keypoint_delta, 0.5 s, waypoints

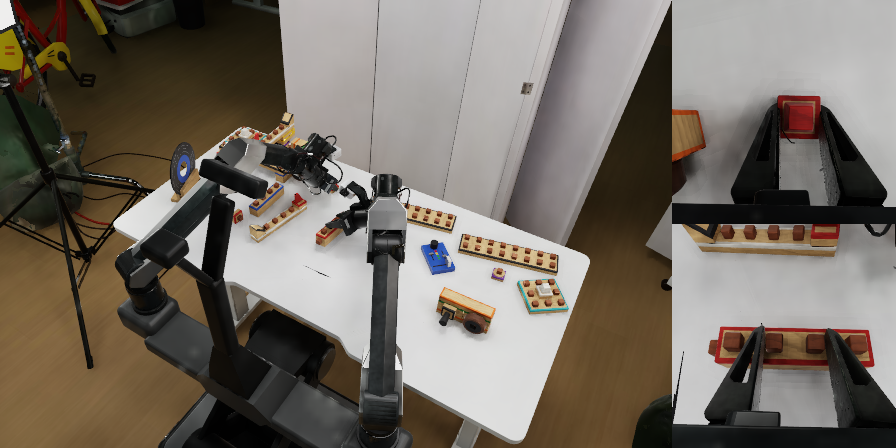R -3 980 1034, -74 52 42, 55 12 82, 45. L -18 1024 1233, 46 76 45, 70 0 -71, 31. Camera 1042, 0 69 72, 100 0 0

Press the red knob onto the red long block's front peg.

R495444469528509539483512455 L492423434496482530540483486
